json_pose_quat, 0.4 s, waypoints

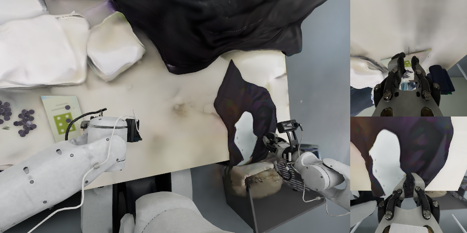R 214 -433 56, 38 4 -92, 14 -99 1, 8. L 255 233 44, 2 18 -98, -100 4 -1, 15. Camera 309 192 717, -1 -33 -94, 0 -94 33
{"right": {"position": [0.214, -0.433, 0.056], "rotation": [0.008, -0.979, -0.069, -0.194], "gripper": 0.008}, "left": {"position": [0.255, 0.233, 0.044], "rotation": [0.071, -0.689, 0.719, 0.059], "gripper": 0.015}}

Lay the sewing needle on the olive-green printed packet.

{"right": {"gripper": 0.006}, "left": {"position": [0.253, 0.229, 0.012], "rotation": [0.069, -0.683, 0.724, 0.065], "gripper": 0.014}}
